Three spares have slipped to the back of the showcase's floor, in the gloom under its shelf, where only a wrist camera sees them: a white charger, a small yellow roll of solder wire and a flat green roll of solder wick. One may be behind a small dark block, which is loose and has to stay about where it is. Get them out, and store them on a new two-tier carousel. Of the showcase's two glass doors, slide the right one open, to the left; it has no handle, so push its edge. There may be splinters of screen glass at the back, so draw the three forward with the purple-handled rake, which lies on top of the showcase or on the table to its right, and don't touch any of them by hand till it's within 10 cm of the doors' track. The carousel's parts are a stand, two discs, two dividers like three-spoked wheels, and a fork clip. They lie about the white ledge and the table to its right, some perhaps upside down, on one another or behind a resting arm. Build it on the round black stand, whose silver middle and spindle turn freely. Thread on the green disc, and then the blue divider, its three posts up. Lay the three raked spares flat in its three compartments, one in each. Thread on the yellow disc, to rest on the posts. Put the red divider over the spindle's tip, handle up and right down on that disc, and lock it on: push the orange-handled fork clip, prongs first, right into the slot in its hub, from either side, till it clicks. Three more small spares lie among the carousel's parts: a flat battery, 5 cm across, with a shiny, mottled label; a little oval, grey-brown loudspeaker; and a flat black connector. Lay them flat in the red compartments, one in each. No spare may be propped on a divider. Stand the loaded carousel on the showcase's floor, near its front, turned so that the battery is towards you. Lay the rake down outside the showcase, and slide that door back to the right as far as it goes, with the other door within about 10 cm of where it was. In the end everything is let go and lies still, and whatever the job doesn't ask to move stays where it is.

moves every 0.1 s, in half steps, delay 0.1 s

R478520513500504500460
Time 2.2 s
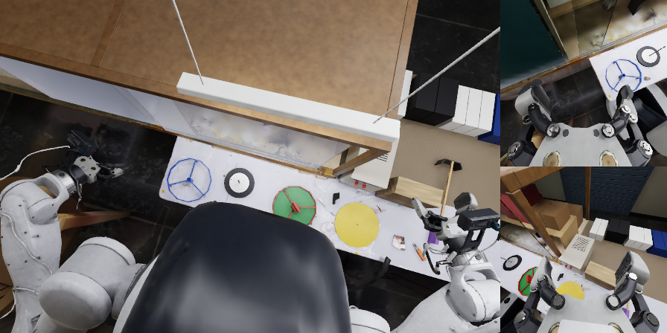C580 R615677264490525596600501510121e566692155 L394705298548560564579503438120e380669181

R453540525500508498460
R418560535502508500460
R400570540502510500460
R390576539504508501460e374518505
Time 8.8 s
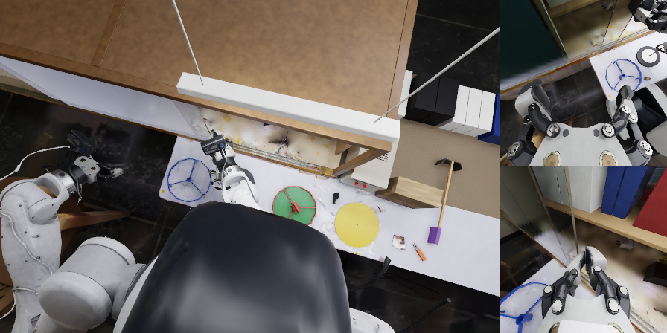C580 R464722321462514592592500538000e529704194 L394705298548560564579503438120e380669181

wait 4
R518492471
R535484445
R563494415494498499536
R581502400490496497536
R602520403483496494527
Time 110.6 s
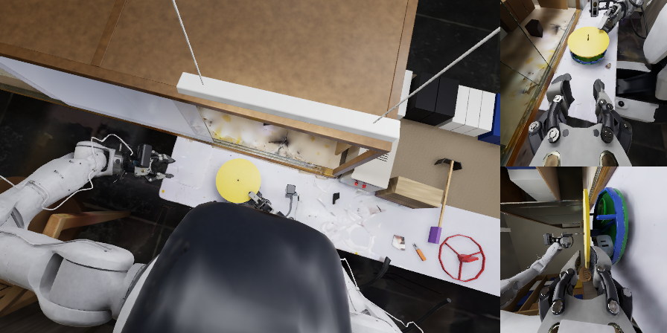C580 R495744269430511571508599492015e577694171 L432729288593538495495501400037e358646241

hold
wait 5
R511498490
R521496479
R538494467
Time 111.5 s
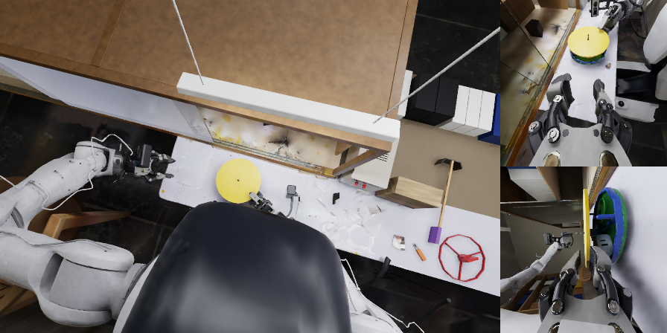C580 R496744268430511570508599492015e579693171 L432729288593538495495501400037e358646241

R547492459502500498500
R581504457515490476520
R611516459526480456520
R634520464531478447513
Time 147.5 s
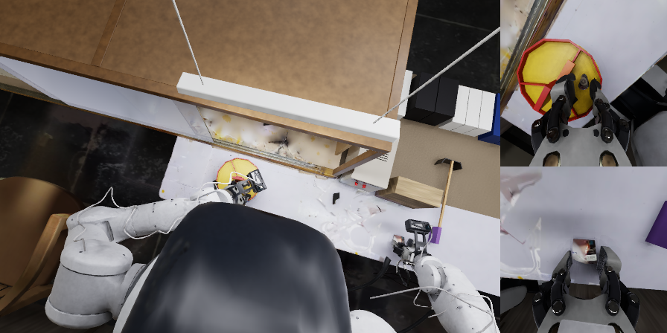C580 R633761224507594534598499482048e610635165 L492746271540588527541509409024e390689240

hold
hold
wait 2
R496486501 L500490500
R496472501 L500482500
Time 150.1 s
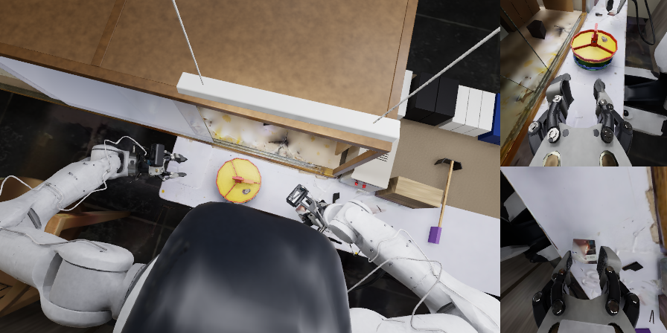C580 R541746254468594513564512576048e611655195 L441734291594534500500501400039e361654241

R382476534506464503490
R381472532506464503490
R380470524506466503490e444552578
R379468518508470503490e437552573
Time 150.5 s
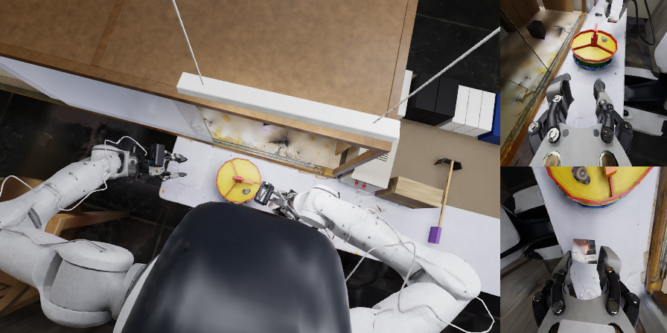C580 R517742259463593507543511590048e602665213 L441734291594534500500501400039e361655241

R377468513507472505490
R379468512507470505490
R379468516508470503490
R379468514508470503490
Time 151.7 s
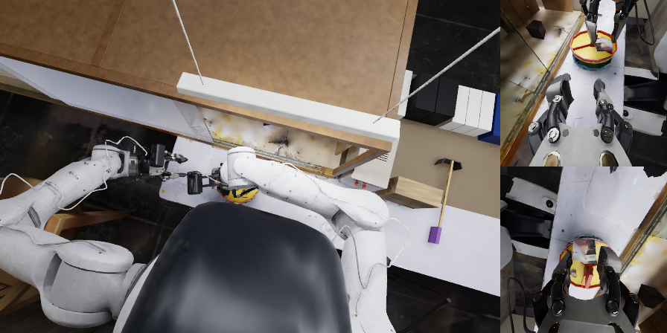C580 R470735279464593498493500600048e563671248 L441734290594534500499501400039e361654242

R514532514
R511536505
R506524499
R504508499
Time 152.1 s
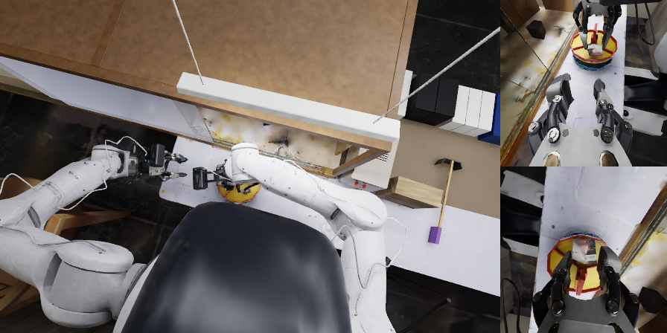C580 R473742281465594497493500600048e562672247 L441734290594534500500501400039e361654242

hold
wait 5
R504508501
R508516501
R508522499
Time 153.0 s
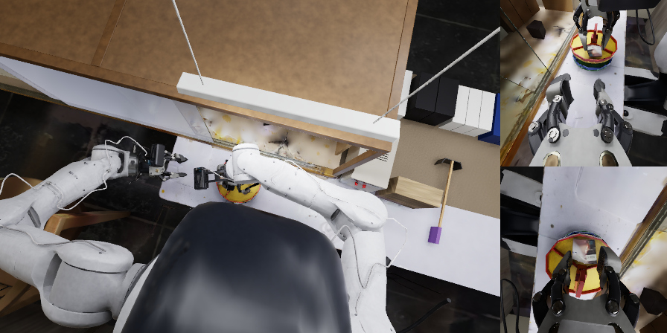C580 R473743282465594498493499600048e563672247 L441734290594534500500501400039e361654242

R506524499
R502514498500500498514
R502506498500500498506
hold
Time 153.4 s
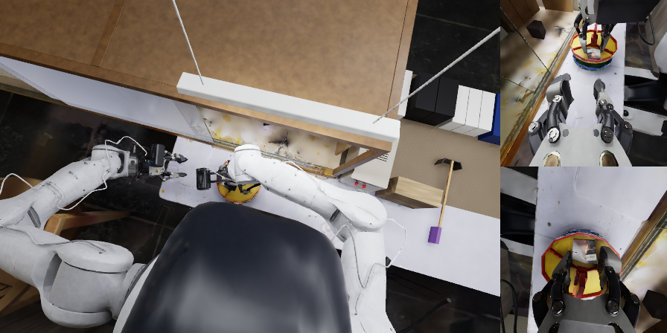C580 R474746282465594498493500600052e563673246 L441734290594534500500501400039e361654242

hold
hold
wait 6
R500492500
R500484500
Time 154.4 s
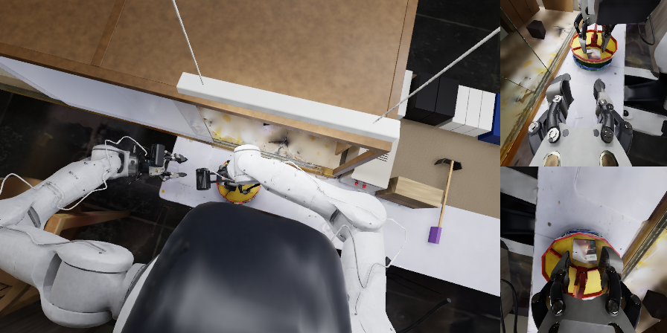C580 R474746282466594498493500600053e563673247 L441734290594534500500501400039e361654242

R492462503502498500500
R487448506504498499500
R495422505522482497485
R508404503539468491485
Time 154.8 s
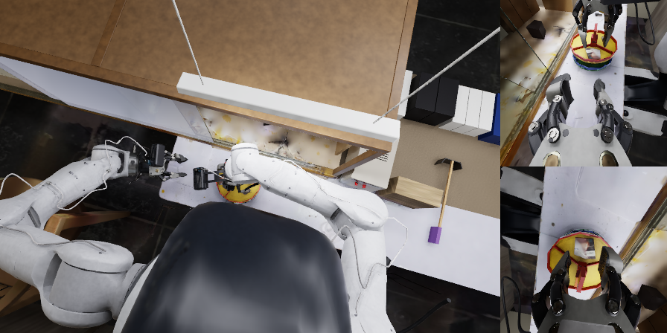C580 R473737282468595501488495599048e565669248 L441734290594534500500501400039e361654242

R537420503541464488491
R555446501535464489500
R594484497530464484500
R618504492528460482500
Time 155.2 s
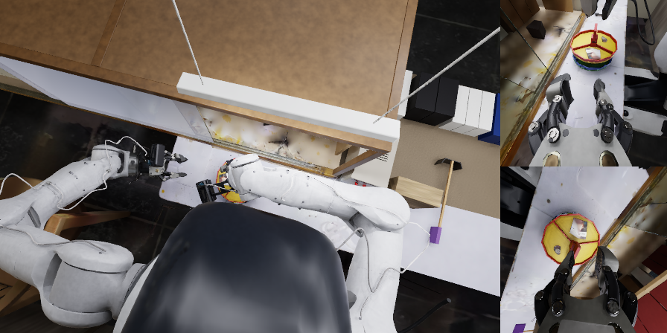C580 R482726282473595517465473590039e573662248 L441734290594534500500501400039e361654242

R631528486520462481500
R629538483512466482500
R628546475507466479500
R625546469505464475500e565462447
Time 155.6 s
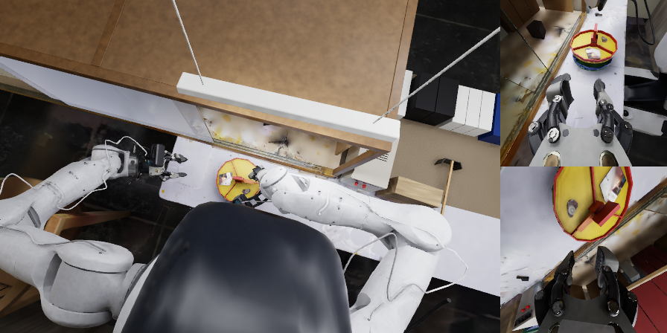C580 R507731280479595524438469572039e591658237 L441734290594534500500501400039e361654242

R624544465502464473500e556450454
R627540469504462471500
R629540472505466475500
R630542474505470477500
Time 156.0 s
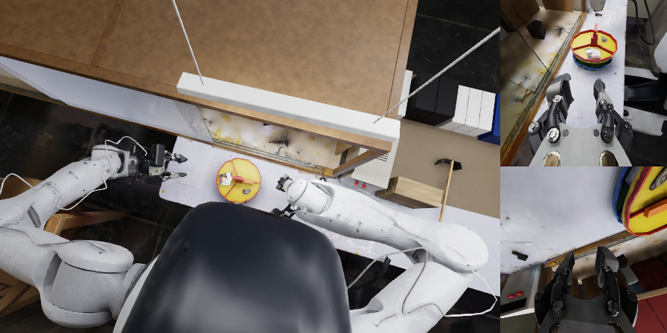C580 R531740274490597523416479550039e602649227 L441734290594534500500501400039e361654242

R631540480505472479500e530432468
R631540480504472481500e523432473
R639538483502470482500
R637538481502470482500
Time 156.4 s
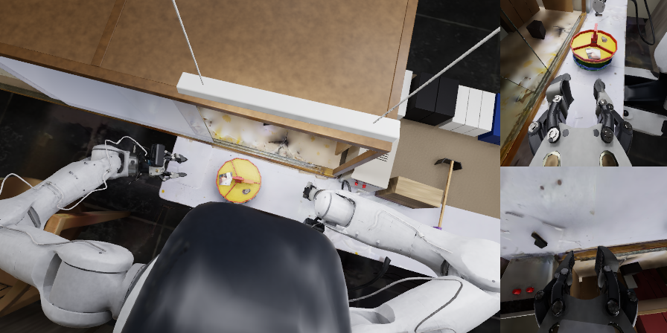C580 R556749270497597526405489529039e607638220 L441734290594534500500501400039e361654242

R617530482500474484500
R594522481498476486500
R552510493499486492500
R522502499
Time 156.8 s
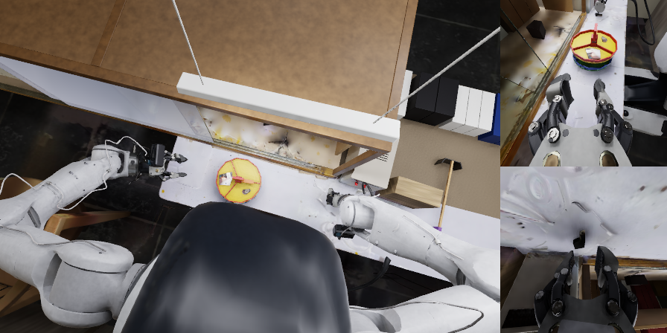C580 R577755266502597525400499510039e610632215 L441734290594534500500501400039e361654242

hold
hold
hold
R501512506
R501528510
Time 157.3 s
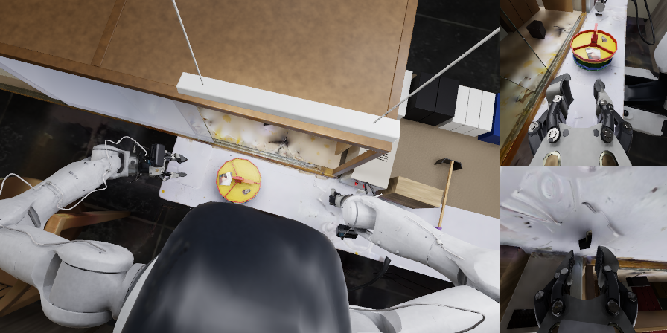C580 R578755267502597525400499510039e609632216 L441734290594534500500501400039e361654242

R501530504
R500524498
R498512498500502500461
R498504500500502500461
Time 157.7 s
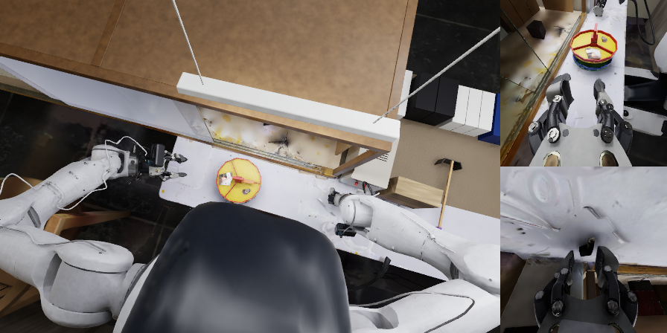C580 R578760268502597526400499510025e608635218 L441734290594534500500501400039e361654242

R498500500500500500475
R500500500500500500478
R500500500500500500478
R500500500500500500478
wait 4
R498486500
R498472500
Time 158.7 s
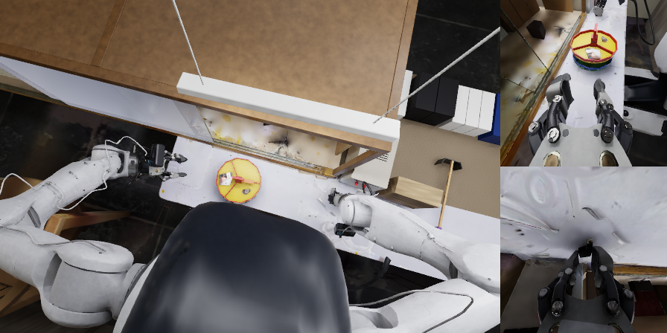C580 R578760268502597525401499510022e608635218 L441734290594534500500501400039e361654242

R492470503
R488474504500502500490
R457478510501510504490
R426480522503516508490
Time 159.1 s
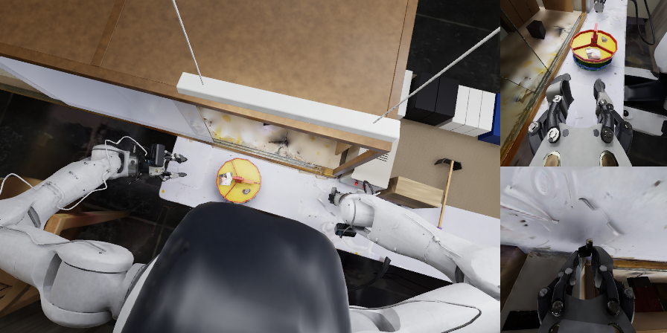C580 R576755268503597525401500512022e609633218 L441734290594534500500501400039e361654242

R397480530501516508490
R387478531497518505490
R380472537496516503490
R378470537494516501490
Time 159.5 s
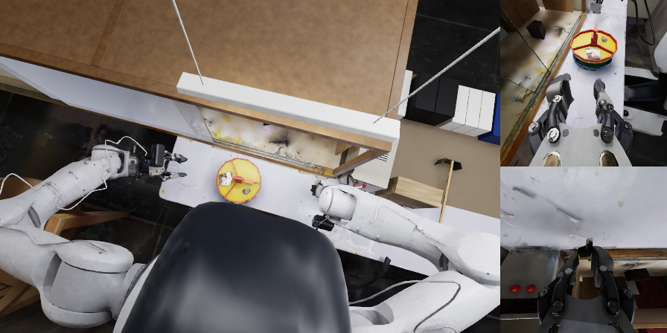C580 R555749275505597524404498528022e602638228 L441734290594534500500501400039e361654242

R380472537496518501490
R380472540498518500490e409484603
R389472545502516500490e409486589
R393472557508518503490
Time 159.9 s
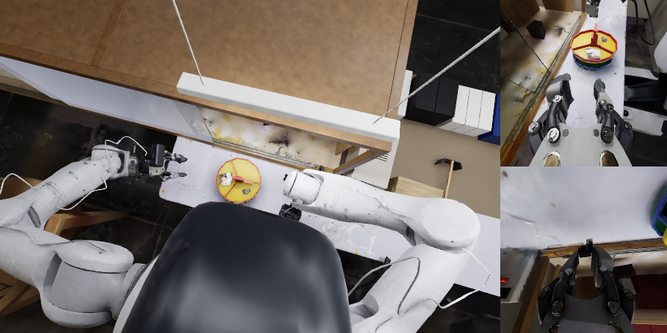C580 R535745281507598520409499541022e590641242 L441734290594534500500501400039e361654242

R390478549507518505490
R387482542505516505490e408508553
R385476532502514500490e390492555
R387470527501512492490
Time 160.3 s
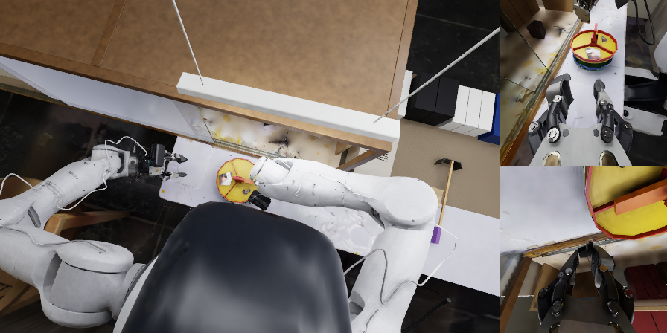C580 R513740290508597523415495553022e573643253 L441734290594534500500501400039e361654242

R408476519499508492490
R435486509499506494490
R468500504e441470514
R480510501e455466510
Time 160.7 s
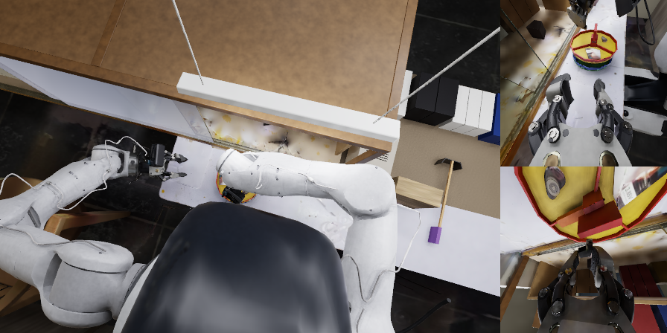C580 R497737293514597521419499558022e555641260 L441734290594534500500501400039e361654242

R498520502
R498530498
R497522494
R499510494e488490502
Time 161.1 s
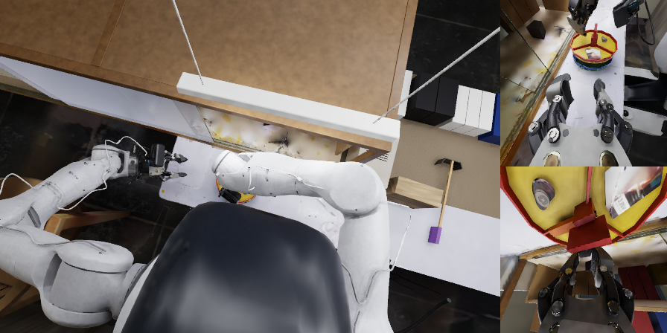C580 R495741293514597522419499558022e550638261 L441734290594534500500501400039e361654242

Re490486501
R502498502
hold
hold
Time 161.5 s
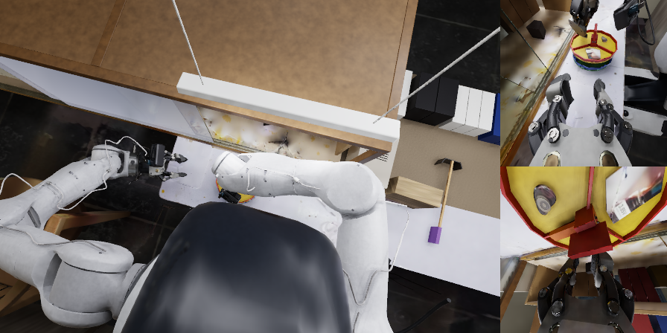C580 R495742293514597521419499558022e548638261 L441734290594534500500501400039e361654242

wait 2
R500510498
R497520494
R497526494
R499524496e480496501
R500514498498500500514e482488502
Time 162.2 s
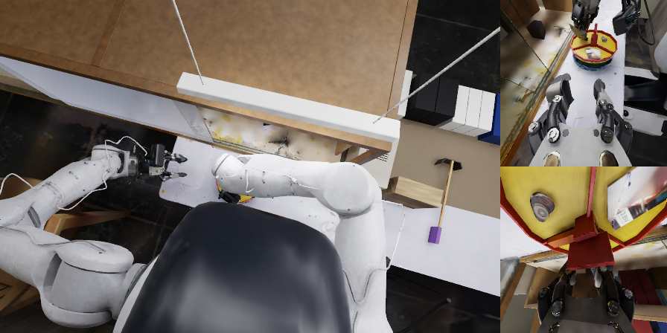C580 R495745292514597521419499558022e547639261 L441734290594534500500501400039e361654242

R502502502500498498506
hold
hold
hold
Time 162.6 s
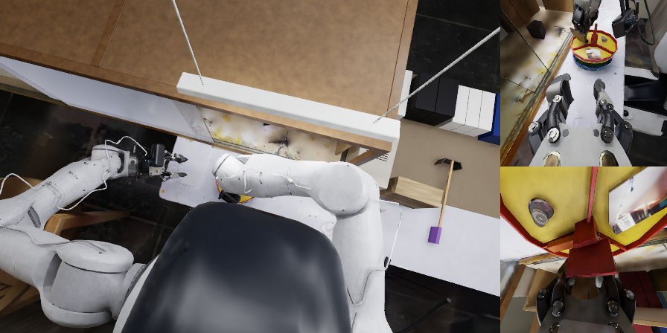C580 R495746292514597521419500558028e545638261 L441734290594534500500501400039e361654242

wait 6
R500490500
R500480500
R505466503
R509456507
